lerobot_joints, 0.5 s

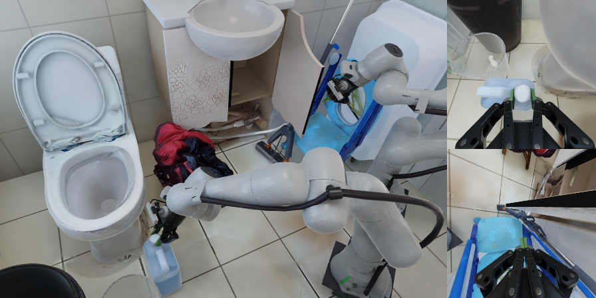R joints -4 -68 -8 -167 -11 129 -74, 335 -291 491, 49 -9 -87, 81 -31 49, 0. L joints 42 37 -23 -103 85 147 -103, 680 521 231, 34 55 -76, 85 -52 0, 39. Camera 221 913 1295, 32 -62 -72, -87 -49 4
{"right_j1.pos": -4.2, "right_j2.pos": -67.9, "right_j3.pos": -7.6, "right_j4.pos": -166.7, "right_j5.pos": -10.5, "right_j6.pos": 128.7, "right_j7.pos": -74.0, "right_grip.pos": 0, "left_j1.pos": 41.6, "left_j2.pos": 37.2, "left_j3.pos": -23.4, "left_j4.pos": -103.3, "left_j5.pos": 84.6, "left_j6.pos": 146.5, "left_j7.pos": -102.6, "left_grip.pos": 45}

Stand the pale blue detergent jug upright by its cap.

{"right_j1.pos": -4.2, "right_j2.pos": -67.9, "right_j3.pos": -7.6, "right_j4.pos": -166.7, "right_j5.pos": -10.5, "right_j6.pos": 128.7, "right_j7.pos": -74.0, "right_grip.pos": 0, "left_j1.pos": 41.9, "left_j2.pos": 35.6, "left_j3.pos": -24.0, "left_j4.pos": -104.1, "left_j5.pos": 83.3, "left_j6.pos": 146.3, "left_j7.pos": -101.7, "left_grip.pos": 67}
